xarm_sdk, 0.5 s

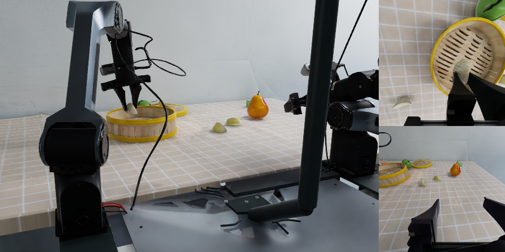R 171 -311 112, 92 -6 -39, -5 -100 5, 100. L 447 109 95, 15 -12 -98, 5 -99 13, 24. Camera -547 330 293, 89 -37 -25, -39 -92 0
right.set_servo_cartesian([171.0, -311.3, 112.3, 172.9, -66.6, 3.8])
right.set_gripper_position(850)
left.set_servo_cartesian([447.3, 109.3, 94.8, 172.4, -8.0, 4.2])
left.set_gripper_position(200)

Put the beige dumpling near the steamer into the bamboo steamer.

left.set_servo_cartesian([450.4, 107.4, 99.1, 172.5, -9.2, 3.2])
left.set_gripper_position(0)
